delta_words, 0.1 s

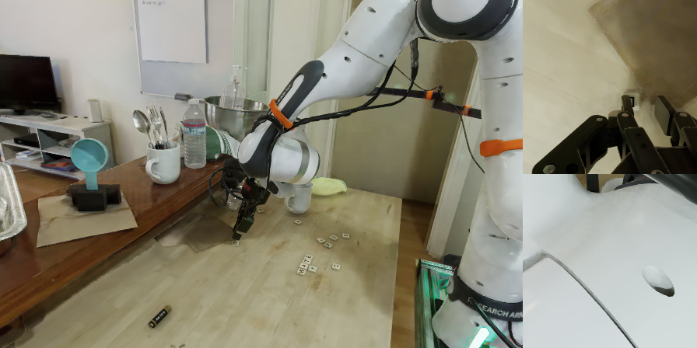R -42 485 754, -34 94 0, -3 -2 100, 29. Camera 518, 2 38 92, 100 -5 0

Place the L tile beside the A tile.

R left 5 down 9 near 8 tipnear 1 ccw 1 tipleft 1 close 1
